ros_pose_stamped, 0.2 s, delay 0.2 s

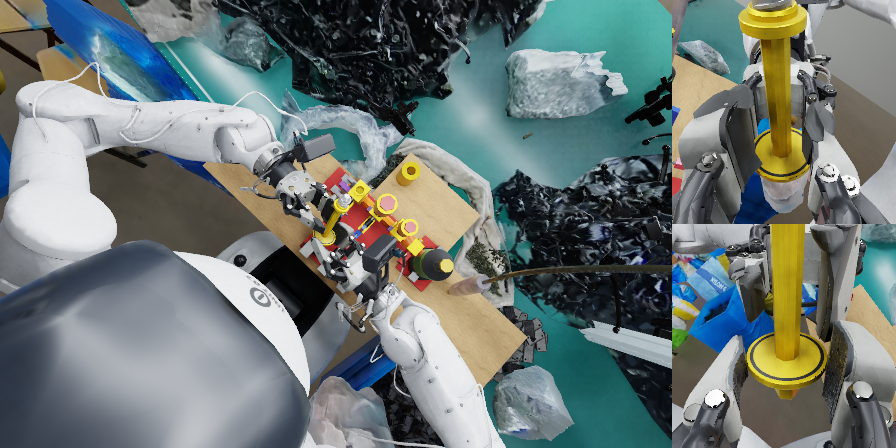R 253 10 307, 9 100 -3, 81 -9 -58, 48. L 273 18 332, -5 -98 19, -81 15 57, 27. Camera 241 -31 985, 6 6 -100, 69 -73 0
right_pose: {position: {x: 0.2527, y: 0.0095, z: 0.3066}, orientation: {x: -0.651, y: -0.299, z: -0.349, w: 0.604}}
right_gripper: {position: 0.0482}
left_pose: {position: {x: 0.2732, y: 0.0183, z: 0.3321}, orientation: {x: 0.558, y: -0.307, z: 0.336, w: 0.694}}
left_gripper: {position: 0.0272}

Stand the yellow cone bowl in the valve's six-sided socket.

right_pose: {position: {x: 0.2536, y: 0.0090, z: 0.3062}, orientation: {x: -0.651, y: -0.298, z: -0.350, w: 0.604}}
right_gripper: {position: 0.0058}
left_pose: {position: {x: 0.2725, y: 0.0143, z: 0.3335}, orientation: {x: 0.557, y: -0.308, z: 0.335, w: 0.695}}
left_gripper: {position: 0.0279}
